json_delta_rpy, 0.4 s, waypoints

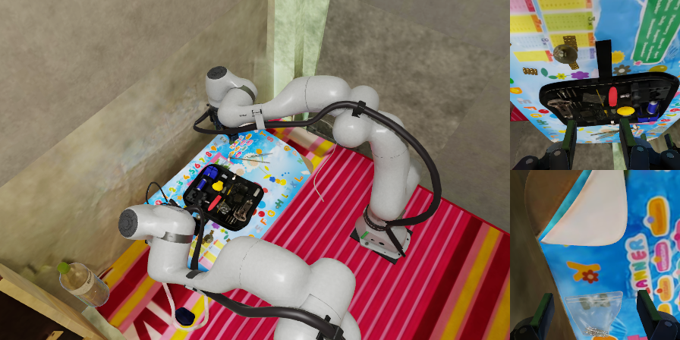R 666 -184 11, -1 0 -100, -98 20 1, 85. L 473 191 115, 0 -56 -83, 100 0 0, 47. Camera -11 515 1231, 33 -44 -84, -80 -60 0

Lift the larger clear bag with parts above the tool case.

{"right": {"position": {"x": 2.7, "y": 4.3, "z": -12.9}, "rotation": {"roll": 0.6, "pitch": -0.3, "yaw": -1.7}, "grip": 0.94}, "left": {"rotation": {"roll": -0.2, "pitch": -0.1, "yaw": -0.1}}}
